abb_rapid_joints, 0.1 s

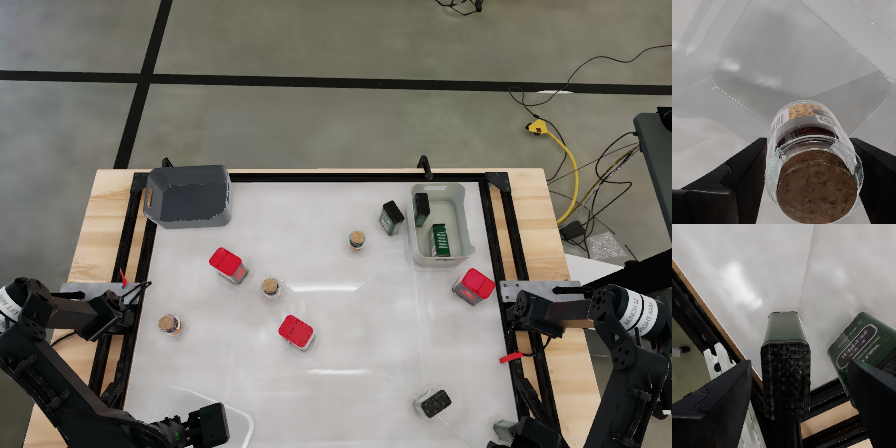R joints 67 100 79 -69 0 97, -289 -334 110, 1 1 -100, 86 -50 0, 49. L joints -45 101 86 -77 1 29, -221 238 139, 1 1 -100, -29 96 1, 41. Camera -162 -17 931, 40 -2 -92, -1 -100 2
T_ROB_R: MoveAbsJ [66.7,100.1,79.1,-69.4,0.4,96.8], vmax, fine, tool0;
T_ROB_R: g_MoveTo 48.5;
T_ROB_L: MoveAbsJ [-45.1,100.8,86.1,-76.9,0.5,28.6], vmax, fine, tool0;
T_ROB_L: g_MoveTo 41.0;

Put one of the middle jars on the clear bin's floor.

T_ROB_R: MoveAbsJ [69.9,102.3,81.6,-69.9,-0.2,97.7], vmax, fine, tool0;
T_ROB_R: g_MoveTo 48.1;
T_ROB_L: MoveAbsJ [-46.7,101.3,84.3,-74.5,0.5,29.1], vmax, fine, tool0;
T_ROB_L: g_MoveTo 29.8;
